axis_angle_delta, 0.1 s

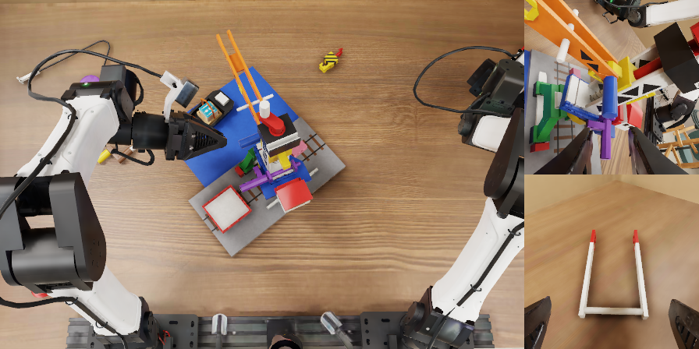R 513 -513 46, 64 -64 -42, -71 -71 -1, 85. L 326 105 183, 1 -94 -33, -61 -27 74, 24. Camera 29 21 890, 31 1 -95, -1 -100 -1

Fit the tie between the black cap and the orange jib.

right position: -0.1 -0.9 -0.9; rotation: 0.00 0.32 -0.95 1.5; gripper: 8.6
left position: 0.0 0.0 0.0; gripper: 2.3
